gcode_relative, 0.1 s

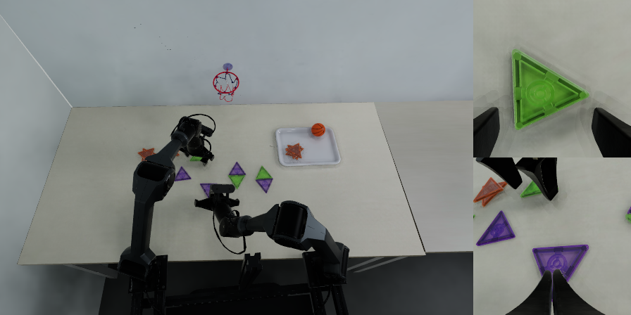R 272 88 44, 74 34 -58, 14 -92 -36, 0. L 437 155 23, -1 2 -100, -50 -87 -1, 77. Camera -126 21 1024, 49 -3 -87, -2 -100 2

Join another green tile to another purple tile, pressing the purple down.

T2 G91 G1 X-0.4 Y-0.4 Z-0.1 A0.1 B0.1 C0.1 S77.5
